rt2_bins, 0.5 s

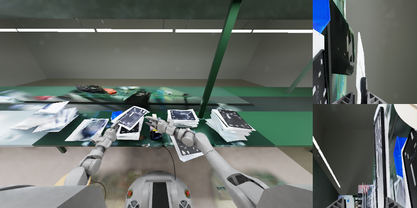R 440 97 199, 52 86 0, 0 0 -100, 40. L 454 338 161, 99 -11 0, 0 0 100, 11. Base. Camera -119 25 672, 87 0 -50, 0 -100 0

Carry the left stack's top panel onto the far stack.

0 128 128 128 128 128 128 165 121 117 143 127 129 120 255 128 128 128
